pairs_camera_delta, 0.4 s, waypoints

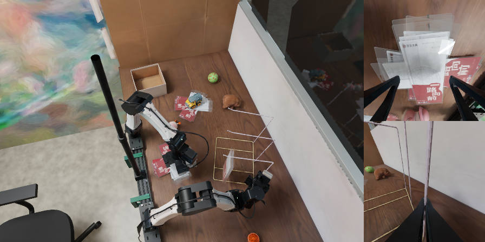R 385 242 1133, 60 -58 55, 79 53 -31, 3. L -25 213 1269, -2 52 86, -93 31 -21, 91. Camera 1240, 0 -52 -85

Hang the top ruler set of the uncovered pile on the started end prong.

R: position x=+0 y=+0 z=+0 grip=-3 | L: position x=-9 y=+8 z=+24 rotation rx=+0.1 ry=-2.7 rz=-4.8 grip=+1
